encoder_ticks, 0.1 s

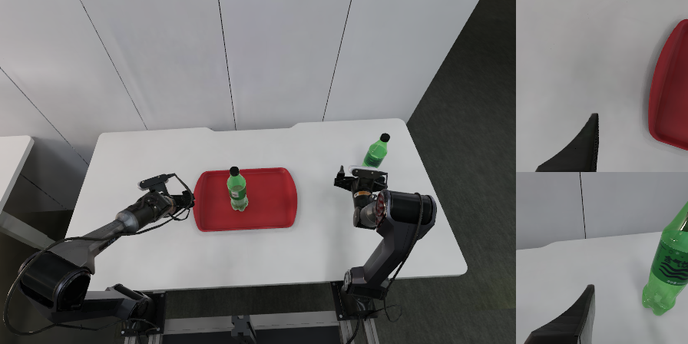R joints -14 99 -20 0 -58 -3, 374 -397 156, 92 -21 -32, -21 -98 2, 99. L joints -28 80 -41 29 37 -67, 286 231 159, 44 10 -89, 30 -95 4, 98. Camera -145 -34 987, 55 -2 -84, -7 -100 -2
1891,3171,1820,2051,1394,2016,99,1732,2963,1583,2383,2471,1288,98

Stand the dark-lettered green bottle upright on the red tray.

1853,3202,1798,2054,1378,2025,99,1732,2963,1583,2383,2471,1288,99
